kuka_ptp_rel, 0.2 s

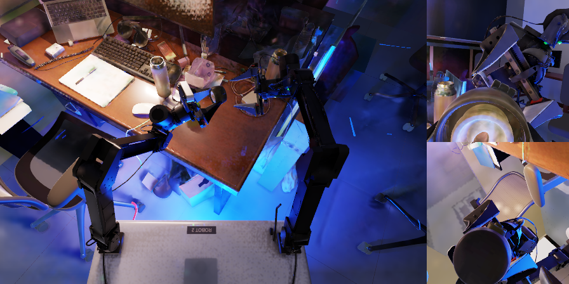R joints 4 112 114 -61 -68 64, 423 -110 274, 11 94 -32, -56 -21 -80, 85. L joints -29 110 64 69 36 -15, 410 -41 269, 38 -88 29, -92 -38 5, 63. Camera -111 -26 872, 50 -2 -87, 0 -100 2

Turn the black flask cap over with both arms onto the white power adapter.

R: PTP_REL {A1 3.22, A2 -2.03, A3 -4.43, A4 8.34, A5 1.84, A6 6.42}
R: GRIP(85.1)
L: GRIP(48.2)
